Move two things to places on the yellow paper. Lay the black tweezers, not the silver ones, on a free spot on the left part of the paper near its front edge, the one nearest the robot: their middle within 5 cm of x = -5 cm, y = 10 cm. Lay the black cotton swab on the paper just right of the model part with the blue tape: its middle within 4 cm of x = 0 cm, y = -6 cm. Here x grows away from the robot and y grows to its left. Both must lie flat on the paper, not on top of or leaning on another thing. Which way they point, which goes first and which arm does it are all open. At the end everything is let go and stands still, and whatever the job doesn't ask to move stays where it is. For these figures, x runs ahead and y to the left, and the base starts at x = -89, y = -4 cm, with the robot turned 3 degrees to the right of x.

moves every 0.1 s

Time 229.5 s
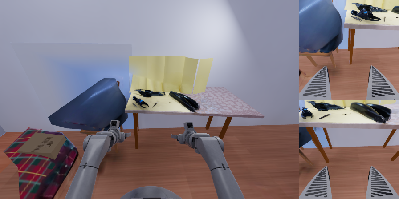C531 R557668406497567574600502502119e550604261 L453666410503565576600498498118e437605262 E500530

L497508490498500500500e499501494 B500500498 E498500
L489529461492500500500e495504478
L479554421485499501500e491505458
L472569386479499502500e487504440
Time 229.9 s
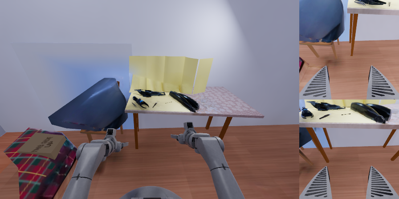C531 R557668406497567574600502502119e550604261 L447680389502575567600498499118e435605252 E500530

L471571363476499501500e486499430
L473561354475499501500e485493428
L477546361476500501500e486488435
L483529385481501501500e489486448
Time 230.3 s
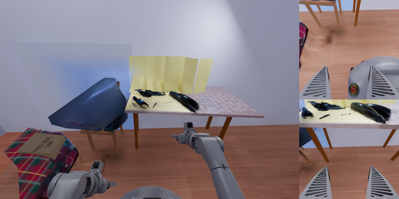C531 R557668406497567574600502502119e550604261 L437701337501592540600500500118e429603228 E500530

L488516425488500501500e493489466
L494507466494500500500e497495485
L498502491
L498500499
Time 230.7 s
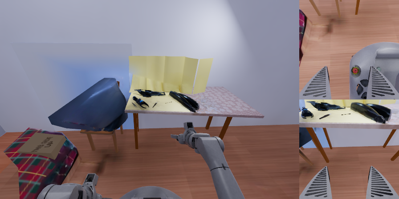C531 R557668406497567574600502502119e550604261 L435704323501594533600500499118e428601221 E500530

hold
hold
hold
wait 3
R502497497498493496500
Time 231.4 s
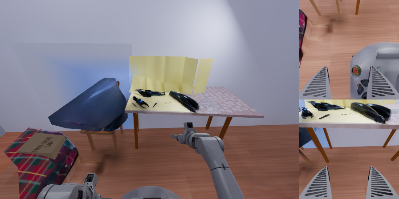C531 R557668406496567574600502504119e552604262 L434704323500595533600500500118e428601221 E500530

R503494494496487492500
R510491495496485490492
R512489496496484490492
R513489495496484489493
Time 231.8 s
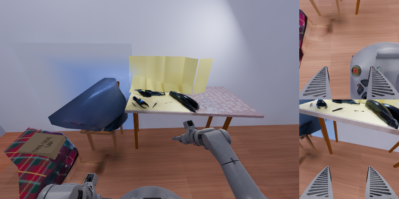C531 R557666402488573567596492527110e566604264 L434704323500595533600500500118e428601221 E500530

R515489496497485489500
R515489496497485489494
R514489496496485489495
R515487497497485489493
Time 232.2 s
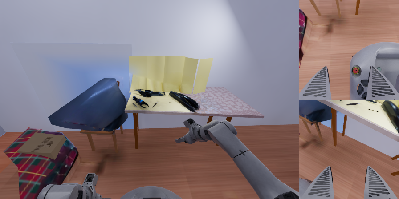C531 R560663398483579559586481548101e582600268 L434704323500595533600500500118e428601221 E500530

R515486497497485489500
R514487498497484489494
R514485500498484489500
R515485500498485490494
